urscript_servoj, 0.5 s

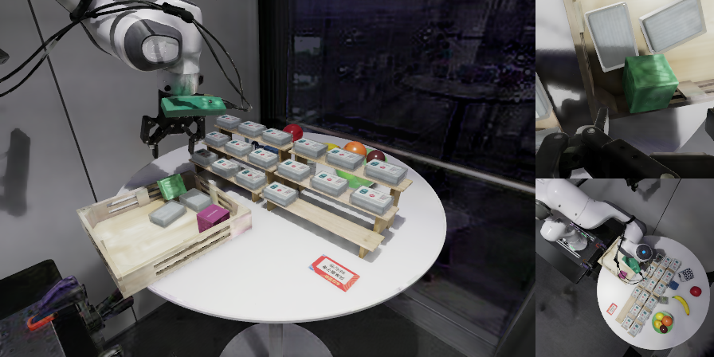R joints 8 7 7 -126 15 129 -74, 500 176 138, -12 18 -98, -98 15 15, 83. Camera 200 -490 453, 60 64 -49, 73 -69 -1
servoj([0.1315, 0.1302, 0.1269, -2.1907, 0.2617, 2.2525, -1.2866])
rq_move(2)

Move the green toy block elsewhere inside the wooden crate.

servoj([0.2315, 0.1918, 0.1286, -2.3020, 0.0001, 2.4945, -1.0463])
rq_move(0)
